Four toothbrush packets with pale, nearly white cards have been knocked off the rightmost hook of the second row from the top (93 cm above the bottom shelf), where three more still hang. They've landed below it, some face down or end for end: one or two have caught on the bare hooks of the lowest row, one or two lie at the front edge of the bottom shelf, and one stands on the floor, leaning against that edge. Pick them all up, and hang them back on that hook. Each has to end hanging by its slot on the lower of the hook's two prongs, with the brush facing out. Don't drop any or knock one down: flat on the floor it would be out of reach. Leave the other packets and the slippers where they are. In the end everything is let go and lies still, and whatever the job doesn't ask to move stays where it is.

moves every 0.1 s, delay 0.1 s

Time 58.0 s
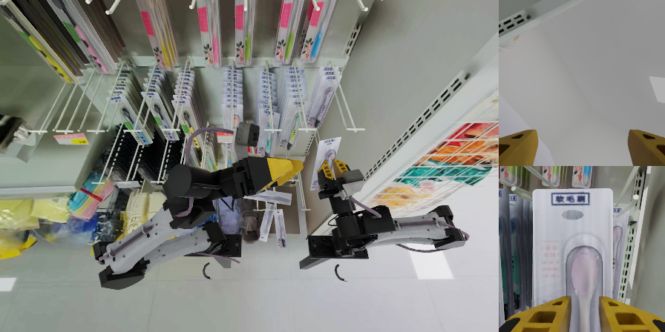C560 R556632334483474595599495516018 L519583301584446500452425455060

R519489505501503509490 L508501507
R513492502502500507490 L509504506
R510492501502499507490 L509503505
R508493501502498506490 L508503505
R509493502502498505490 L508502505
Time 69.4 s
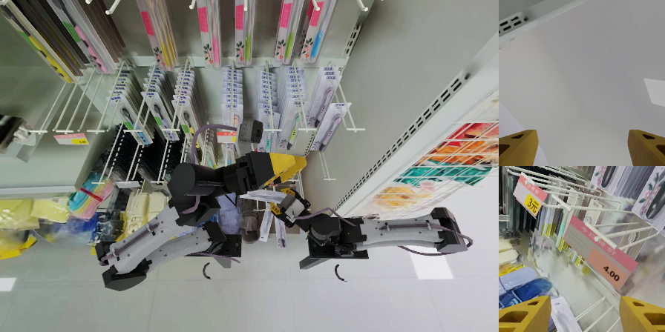C560 R521679324432517571563466569046 L521583303585447500452424457060

R484524495487496494500
R483527496486497493500
R485522496488498495500
R485525497487498494500
R485526498486499493500
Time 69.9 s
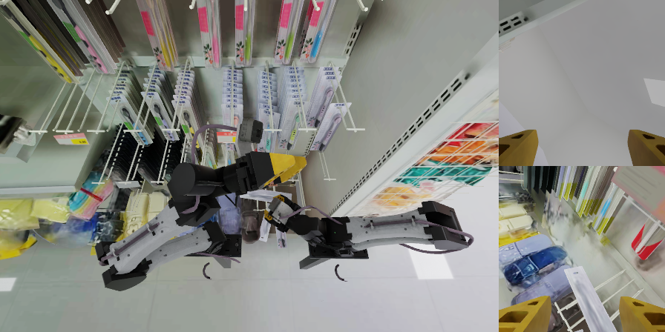C560 R517693322434539565555467576046 L521583303585447500452424457060

R485521499488499494500
R485525498487498493500
R485529499486498491500
R485522499488499494500
R484525497487498493500
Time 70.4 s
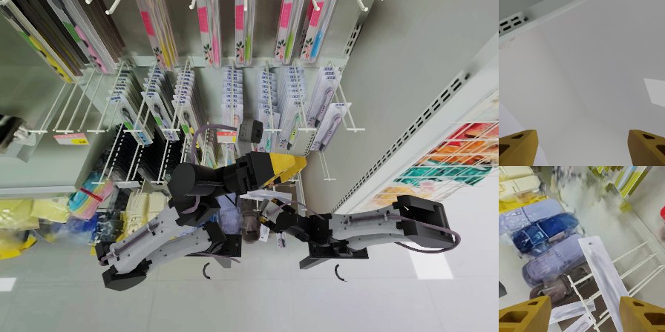C560 R515708323443559557550470581046 L521583303585447500452424457060

R483529498485499492500
R484524498487499493500
R484527497486499493500
R482530497485499492500
R484526497487499493500
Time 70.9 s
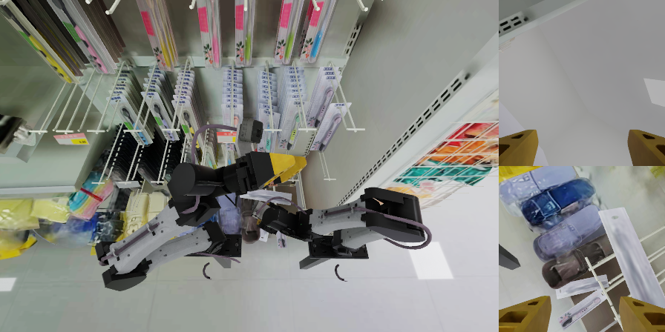C560 R511721322454576546546476586046 L521583303585447500452424457060

R483527496486500493500
R479530496485500492500
R481525497488501494500
R479526496486501493500
R477529497485503491500
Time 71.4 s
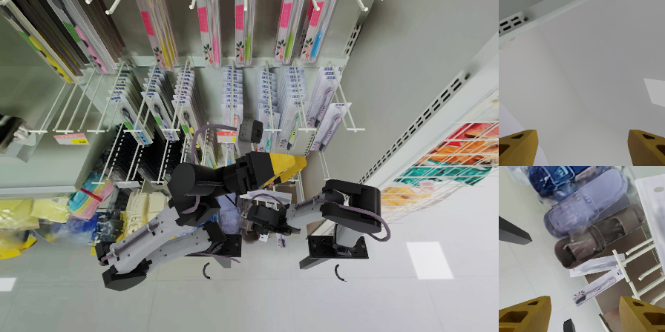C560 R507734321467589532543484589046 L521583303585447500452424457060

R477523498487503494500
R476523498487504493500
R473524498486505491500
R467526501486507490500
R468525502487508490500
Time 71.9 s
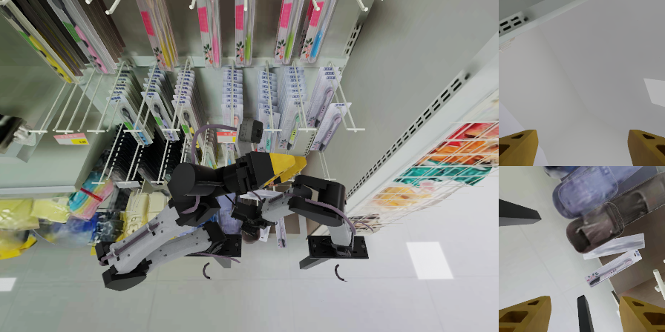C560 R500744320485597518546491589046 L521583303585447500452424457060

R472522506490509489500
R475521509493510488500
R481519514498511486500
R486517517503512484500
R492513522508511483500
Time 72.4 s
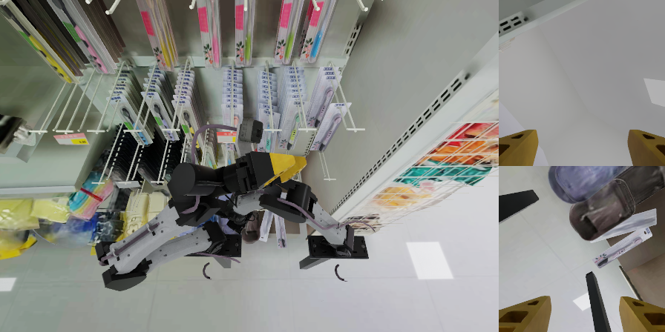C560 R491752322508599508553489584046 L521583303585447500452424457060

R496509526513510483500
R498503528517508484500
R499499530519507484500
R498492530521505485500
R496489529522503486500
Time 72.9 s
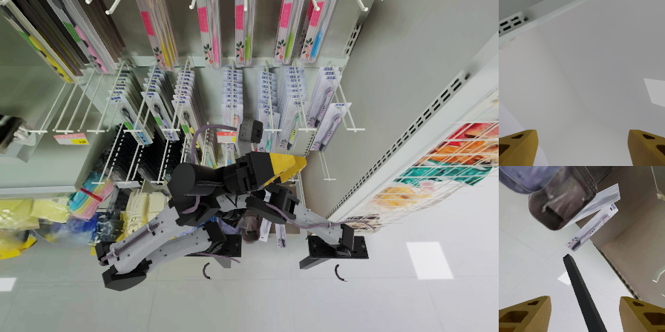C560 R491752330536591518555463575046 L521583303585447500452424457060

R494485530523501488500
R493485530524500489500
R494488528523499490500
R495492524521497491500
R496497518518497493500
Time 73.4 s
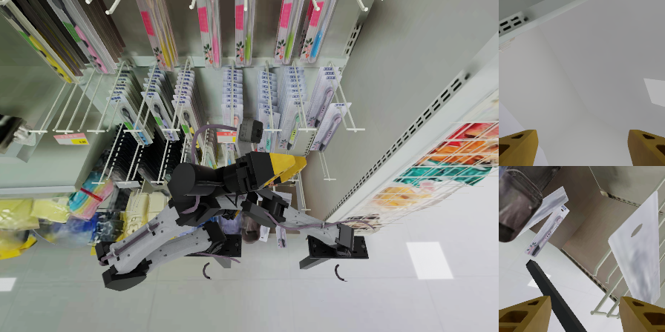C560 R491744340553576538547437562046 L521583303585447500452424457060

R496500515515496494500
R496502511512497496500
R497504507508497498500
R498505503505497499500
R498505501504498499500
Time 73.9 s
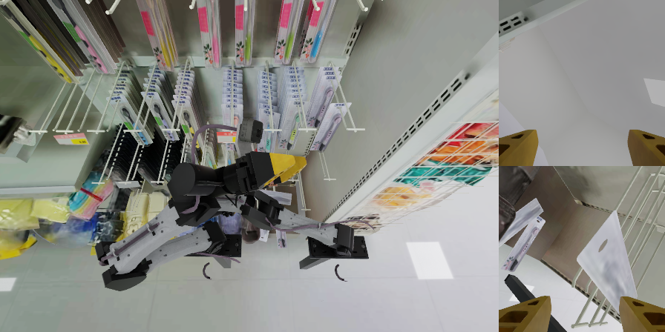C560 R490742345557567548541426553046 L521583303585447500452424457060

R498505500503498499500
R498506499502498499500
R499505499
R500504500
hold
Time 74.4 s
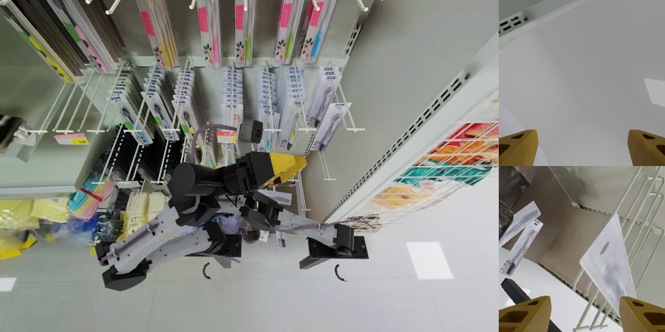C560 R490743345557565551540424552046 L521583303585447500452424457060

hold
hold
hold
R501504504503499498500
R503507508506497497500
R508510512510495493500
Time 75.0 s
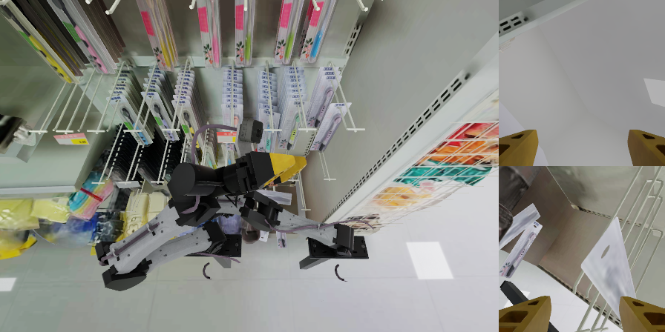C560 R489743346556564553539423551046 L521583303585447500452424457060

R510510515513494491500
R509509512511495492500
R508505512512494493494
R504499512512493494494
R503497511511494495500
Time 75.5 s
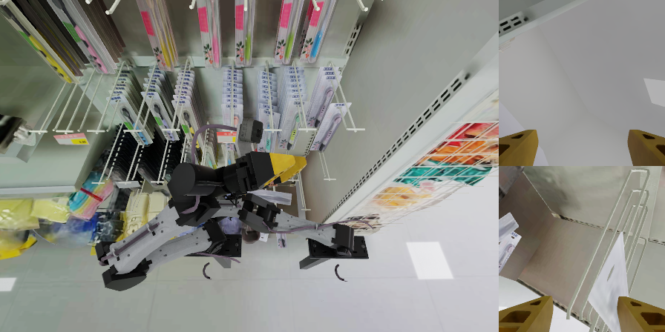C560 R492748350557551564529414543042 L521583303585447500452424457060

R506500510510494494500
R507502509510494493500
R506500506508494494500
R507500506508495494500
R507500505507495494500
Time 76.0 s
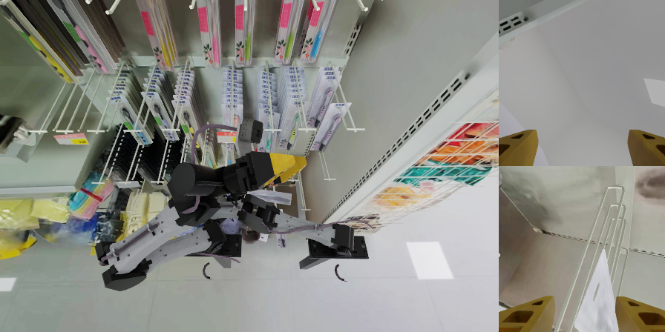C560 R493748354555540574522408534041 L521583303585447500452424457060

R505500505507495495494
R506501504505496495494
R506502502503497495500
R506502500502499496500
R506502499501499497500
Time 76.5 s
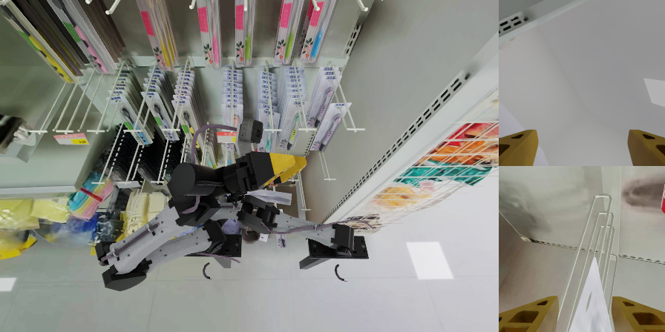C560 R493747356552533579518406528036 L521583303585447500452424457060

R505502499
R504501499
hold
hold
R499497500
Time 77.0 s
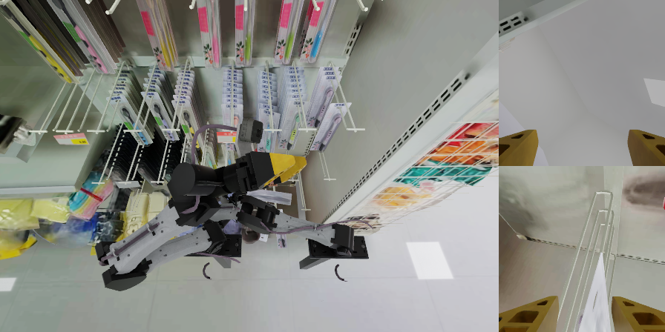C560 R495749356553531579514405528036 L521583303585447500452424457060

R498497500
R498496500
R498497500
R498496500
R497496501
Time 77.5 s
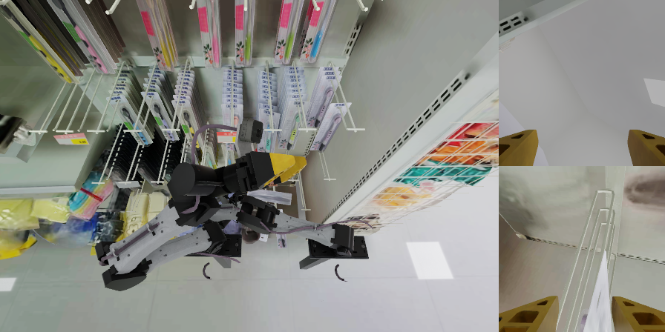C560 R495749356553531579514405528036 L521583303585447500452424457060

R497496501
R496493501502501503495
R495490501504501506495
R495490501504501506488
R495491501503501504488
R497494500501500502488
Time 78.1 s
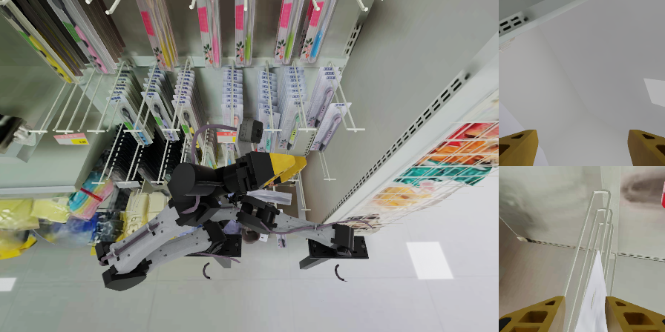C560 R495748356552531580518405525021 L521583303585447500452424457060

R498496500501500501489
R498496501500500501491
R498496501500500501493
R498497501500500501495
R500500500500501501495
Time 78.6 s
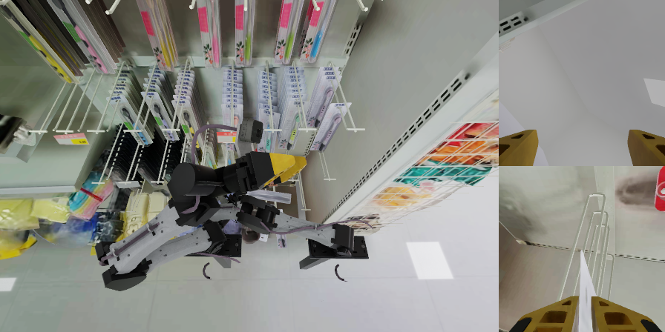C560 R494746356551530581517405524006 L521583303585447500452424457060

R502505498
R503508498499503503500
R503509497499503503500
R503508497499503503500
R503508498500503503504
R503507498499503503500
R502507498500503503500
R502507498500503503500
R502507498500503503500
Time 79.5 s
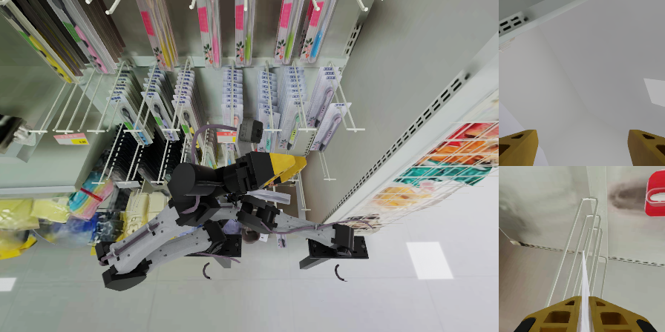C560 R493744357551529581515404524003 L521583303585447500452424457060

R504508498
R504509498
R504509498
R504509498
R504509498
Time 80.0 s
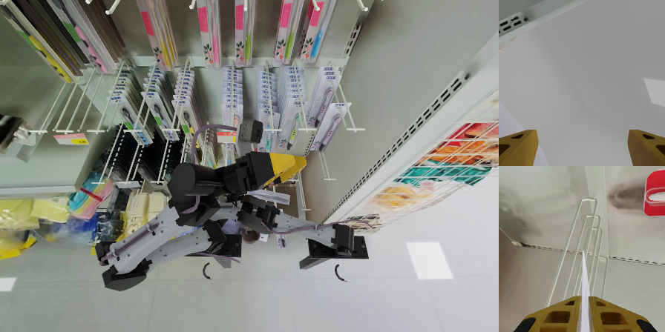C560 R493743357551529581516404524003 L521583303585447500452424457060

R504509498
R504509498
R505509498
R505504498496501497500
R506498497493501494500
R509492495489501492500
R511486493486501490500
R515480492484503489500
R519476491484503488500
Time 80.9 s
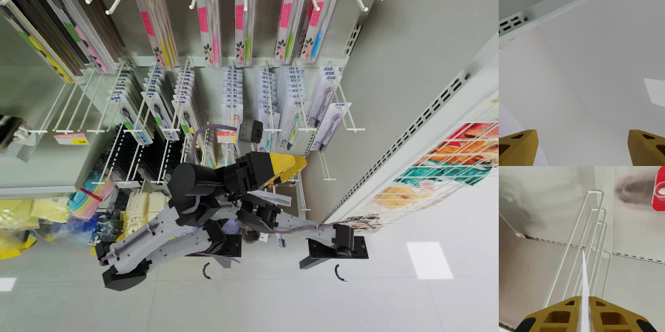C560 R495743355553534578515406531003 L521583303585447500452424457060

R529476490485503487500
R536476489485504487500
R539475491486503486500
R540473493487502487500
R541472495488500488500
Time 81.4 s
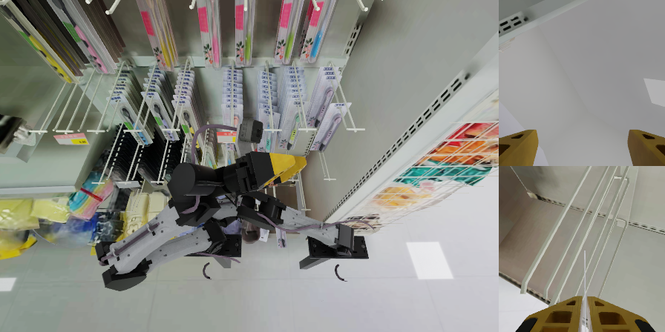C560 R509742346566545561518412545002 L521583303585447500452424457060

R542471495489499488500
R530472499490496488500
R529473497490495492500
R532473494489495495500
R536470491487495495500
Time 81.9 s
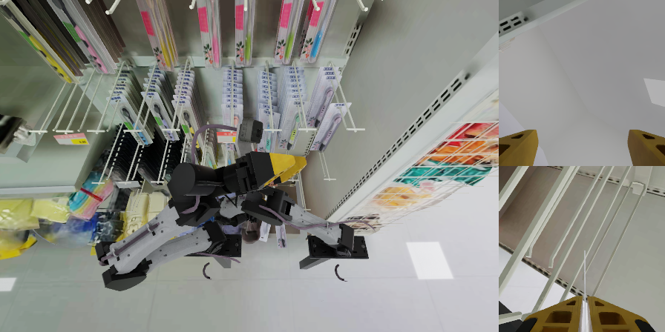C560 R521740340570550551524416549002 L521583303585447500452424457060

R528467489487494500500
R521466486487493505500
R513463485488492509500
R507463485490491511500
R506465484492491512500
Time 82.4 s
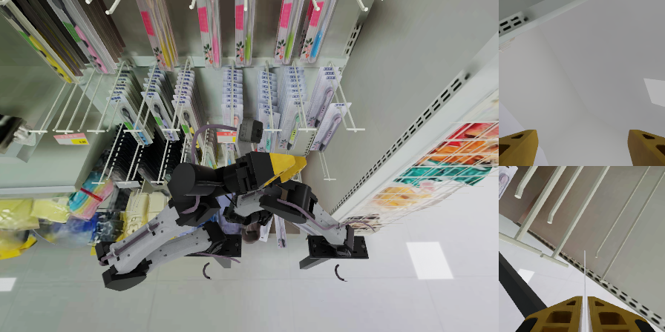C560 R527733332560569540545429555002 L521583303585447500452424457060

R507467482494490511500
R509468481496492511500
R510468482497493512500
R510469482499495513500 L502505500501498504500
R510469482501496514500 L503511501502497508500
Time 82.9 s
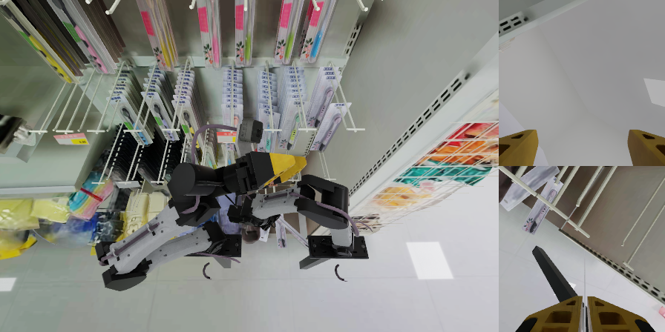C560 R524723323536587533566451556002 L521584303585447500452423457060

R511471482503497514500 L504517501504495514500
R512471483504498514500 L502518499506494516500
R513471488504499514500 L498515497509494517500
R513472492504500514500 L495512496511494517500
R514472497504501514500 L494511496512494517500
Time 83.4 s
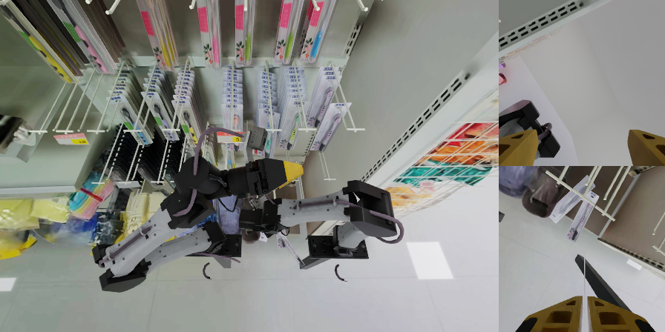C560 R522712313509595530583476550002 L525597306596474506479412457060

R516472499504501514500 L494511498512494517500
R517472502504501514500 L494511500512495518500
R517473503504501514500 L495512502511494518500
R517474505504501513500 L497513504511495519500
R517475507504502513500 L496514506510494520500
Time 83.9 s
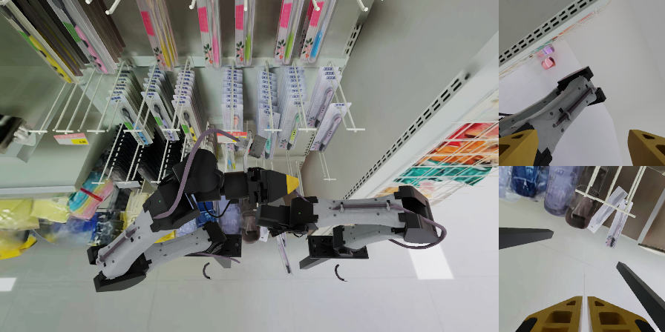C560 R522699309481595526591507540002 L523608304599504510509414450060

R517475509504502513500 L495513507510494520500
R518475511504503513500 L494512507510494520500
R518475512503503513500 L491513507510494520500
R517475511503503512500 L490514507510494521500
R515474511503503512500 L488518507509494521500
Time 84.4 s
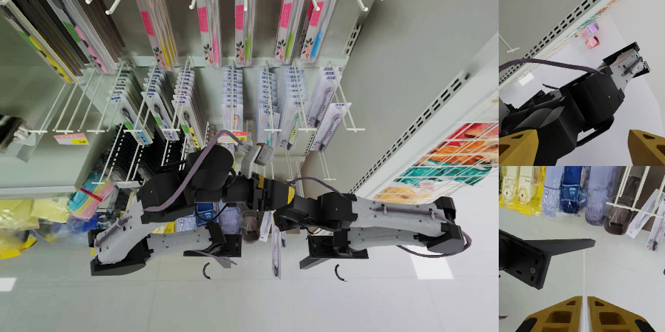C560 R522685308455586523588538528002 L520618304592536514538425446060

R513473512502503512500 L487521507508494521500
R511468514502503514500 L486525506507493521500
R509462514502503515500 L486526505507494520500
R506457513502503516500 L487525506507493517500
R505455514502503517500 L488524506506492515500
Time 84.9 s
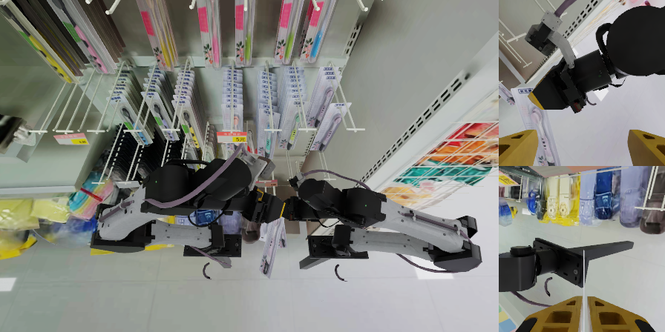C560 R523671311435573522576563514002 L514632302575564517560446441060

R506460514502502515500 L491521506505492512500
R507466513502502512500 L494520506504492511500
R507473509504500509500 L497516506503492509500
R507478508505500507500 L499511506502494506500
R508482508506500505500 L500506506502495503500
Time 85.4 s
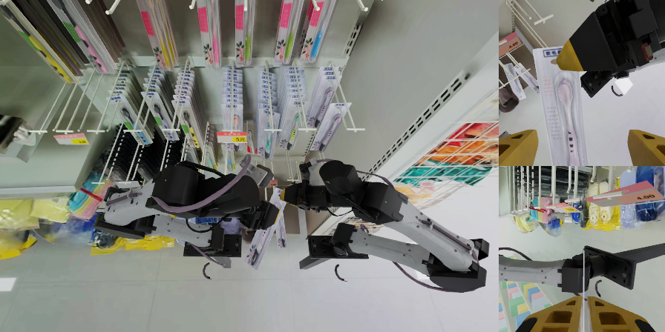C560 R522656315421557521559581502002 L510638302564573522569458441060

R509484509507501503500 L500505505502496502500
R509486508508501502500 L500504504502497502500
R509490507509501500500 L500504504501497502500
R509492507509501499500 L500503503501497502500
R509492508509501500500 L500503502
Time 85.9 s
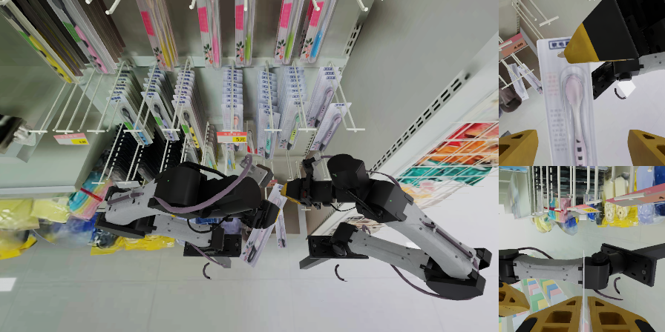C560 R522650316416550519551586497002 L510639302563573524570459442060

R509491510510502500500 L500503502
R509491509510502500500 L500502501
R509492508510502499500
R510495508510502498500
R510498507511502497500
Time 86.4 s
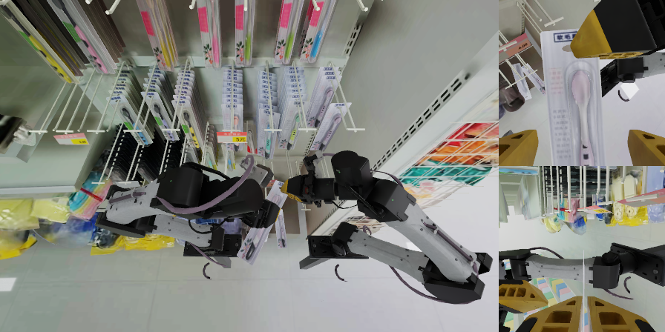C560 R522647317413546519546589495002 L510640303562574526572460443060

R509499507511502496500
R509500507511502496500
R510500507511501495500
R509501507511501495500
R507502506510501496500
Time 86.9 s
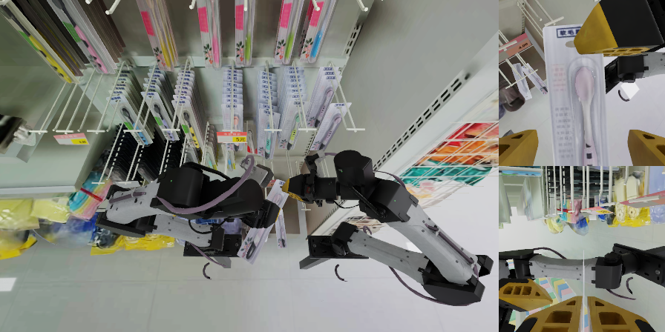C560 R523646317413545520545589496002 L510640303562574526572460443060

R504503504508500496500
R503503503505499497500
R501504501503499497500
hold
hold
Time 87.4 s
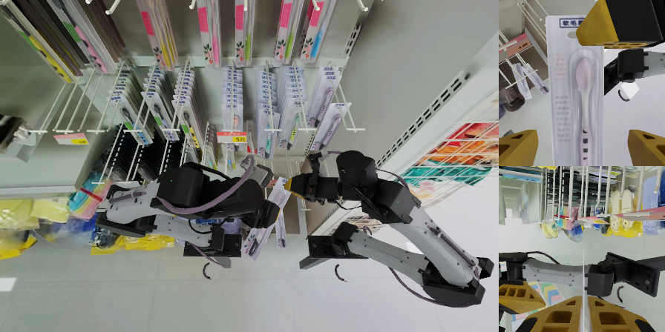C560 R524646319415546525548587502002 L510640303562574526572460443060

hold
hold
hold
L505505502500500500490
L511510504500500501490
L514513505499501501485
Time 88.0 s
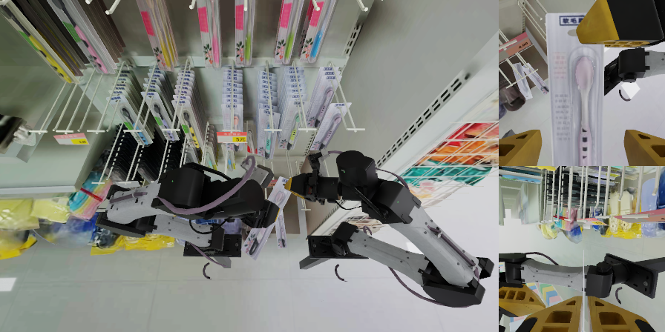C560 R525646319415547525549587503002 L511641303561575527573461444053

L513513504499502501490
L511511502499503501495
L510509500499503500500
L509507501500503499500
L507506501
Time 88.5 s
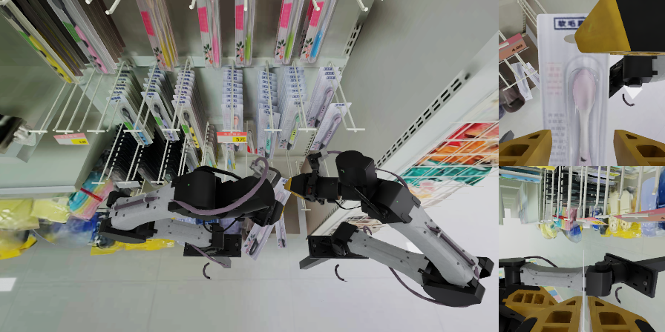C560 R524646319415547525549587503002 L516646305560576527574461445041

L506505501
L506504501
L506504502
L504502501
L503500500
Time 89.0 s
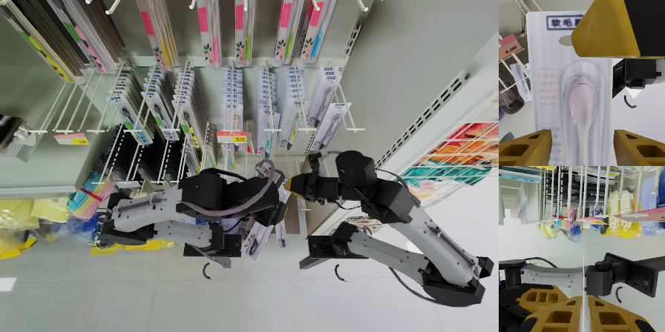C560 R524646319415547525549587502002 L518649306559576527574462444041

L502498500
L502497500
L502497500
L502497500
L501498499499501499490
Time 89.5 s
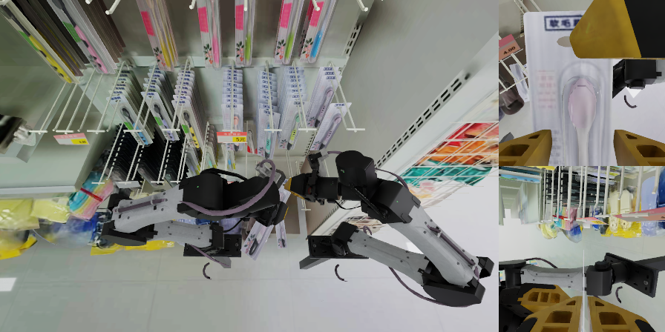C560 R524646319415547525549587502002 L518649306560576526573462444041

L500499499500501499490
L500499499500501499481
L500499500500500500481
L500500500500500500484
L501499500500500500487
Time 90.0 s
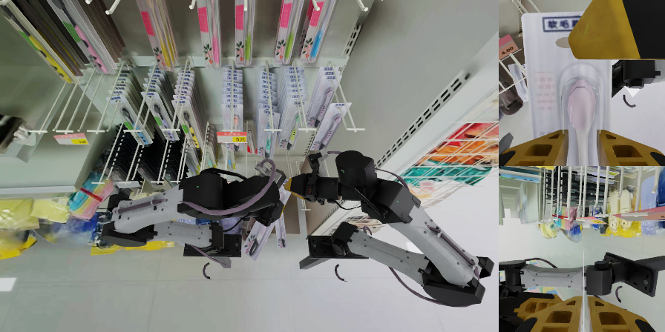C560 R524646319415547525549587502002 L518649306560576525573461443017

L500499500500500500487
L500499500500500499492
L500498500500500499492
L500499500500500500492
hold
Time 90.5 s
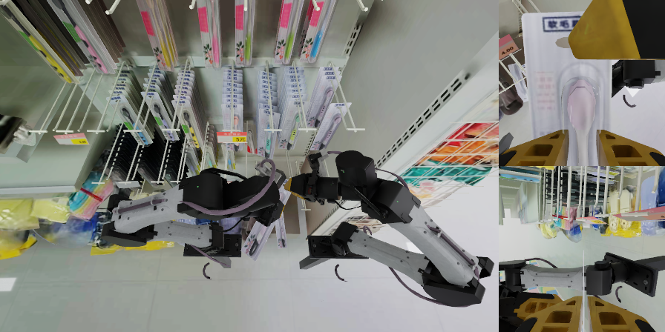C560 R524646319415547525549587502002 L518649306560576525573461443017

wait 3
R500500501500500501540
R500500501500500501540
R500500501500500500530
R500501500500500500510
R500501500500500500505
hold
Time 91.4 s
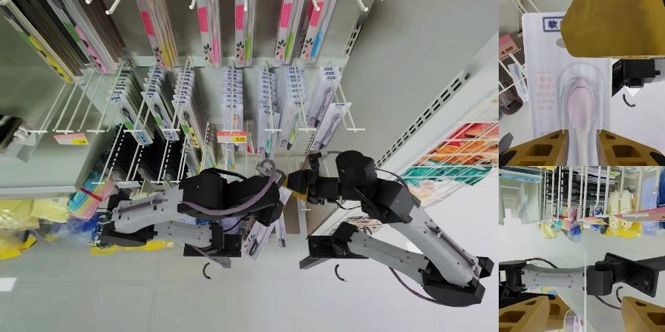C560 R524646319415547525549587502049 L518649306560576525573461443017

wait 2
R510495497
R521490494
R526485488501498500500
R523477482504495502500
R515485470505490500531 L497494502503501497490
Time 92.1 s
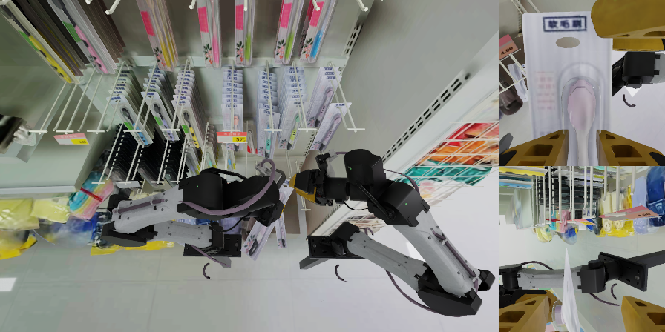C560 R531646318418550526552586497049 L518649306560576525573461443017

R510496462505487498531 L494489504506503495490
R506511461503487495515 L493483506511505494490
R505522467502489492500 L492478508514506492490
R505530478500494490500 L494479509514505493490
R502541487499499487500 L496478509515505493490
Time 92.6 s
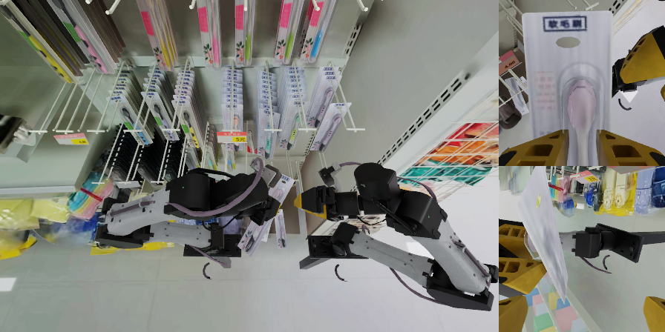C560 R533647303415552511553584511080 L516644307568568528566460436017

R500544491499501487500 L499479509515505494490
R498547493500502486500 L500477509515505494490
R499532500501504491500 L499483507512503496490
R498532501502505491500 L501482506512503496490
R495536499503504491500 L504479506513504495490
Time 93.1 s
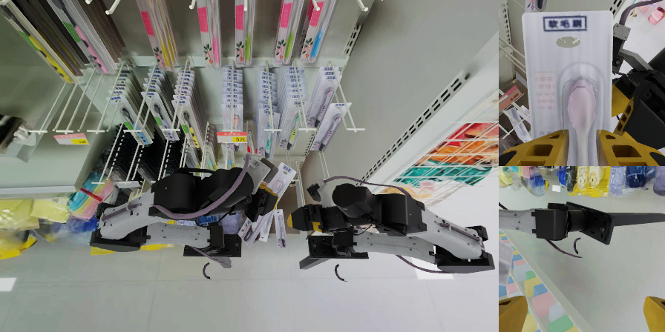C560 R532662297424565504565575514080 L515635309576557533558465426017

R494545495502503488500 L506474506514505493490
R497536500502505490500 L503480505511504495490
R497537501503506490500 L505480504512504496490
R497540499504505490500 L509477502512505495490
R496548496504505488500 L512472502513505493490
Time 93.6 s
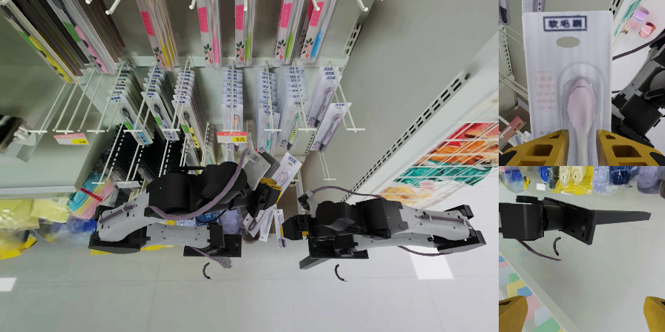C560 R529675294431572505572568517080 L518626311582544536551471419017

R499538500503505489500 L510481502511504496490
R500537502503506490500 L512482503511504497490
R499539502504506490500 L516479504512504497490
R500548499504506488500 L519473504513504495490
R503538501504506490500 L515482501510504497490
